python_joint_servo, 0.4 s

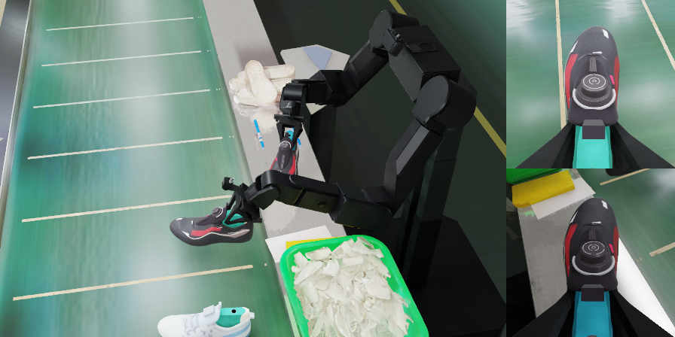R joints -20 27 26 -110 -51 29 71, 373 -66 129, 27 69 -67, 92 -40 -4, 33. L joints 33 -10 -5 80 13 -4 -67, 607 220 121, 70 -10 -70, -15 -99 -1, 33. Camera 785 1572 1449, -14 -75 -64, -98 18 0
right.servo_j([-0.342, 0.463, 0.451, -1.911, -0.897, 0.500, 1.232])
right.gripper.move(0.033)
left.servo_j([0.572, -0.171, -0.089, 1.401, 0.231, -0.072, -1.171])
left.gripper.move(0.033)

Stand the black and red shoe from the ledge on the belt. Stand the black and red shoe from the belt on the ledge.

right.servo_j([-0.361, 0.465, 0.426, -1.923, -0.880, 0.472, 1.222])
right.gripper.move(0.000)
left.servo_j([0.545, -0.158, -0.089, 1.503, 0.219, -0.042, -1.183])
left.gripper.move(0.000)
